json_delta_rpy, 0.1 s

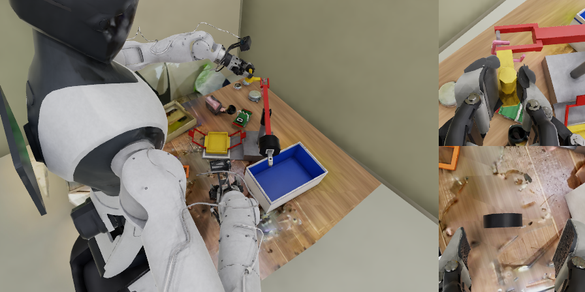R 230 -193 155, 31 66 -69, 90 -43 0, 92. L 624 124 289, 59 -67 -45, -74 -67 4, 16. Camera -6 -477 919, 35 47 -81, 80 -60 0

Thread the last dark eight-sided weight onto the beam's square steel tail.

{"right": {"position": {"x": -3.4, "y": 0.4, "z": -7.8}, "grip": 0.78}, "left": {"grip": 0.09}}
